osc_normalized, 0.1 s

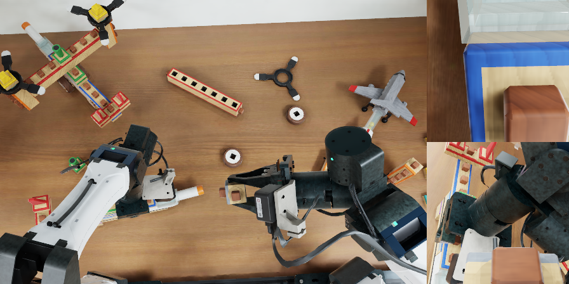R 162 -15 331, 9 95 -31, 85 9 52, 31. L 208 217 74, -3 19 -98, -98 -19 0, 57. Camera 30 27 893, 36 -1 -93, -5 -100 -1

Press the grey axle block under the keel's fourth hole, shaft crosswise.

[0.000, 0.000, 0.000, 0.000, 0.000, 0.000, 1.00, -0.001, 0.000, 0.003, 0.000, 0.000, 0.000, -0.19]
